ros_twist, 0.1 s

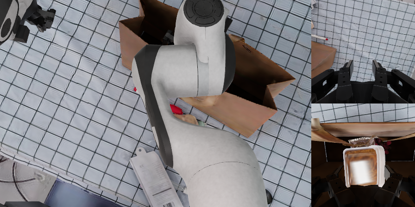R 560 23 207, 0 1 -100, -11 -99 -1, 73. L 460 352 343, 0 0 -100, -21 98 0, 38. Camera 235 -37 1350, 17 8 -98, 41 -91 0

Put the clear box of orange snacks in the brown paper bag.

right_twist: {linear: {x: -0.002, y: 0.000, z: -0.045}, angular: {x: 0.00, y: 0.00, z: 0.00}}
right_gripper: {position: 0.034}
left_twist: {linear: {x: 0.000, y: 0.000, z: 0.000}, angular: {x: 0.00, y: 0.00, z: 0.00}}
left_gripper: {position: 0.038}
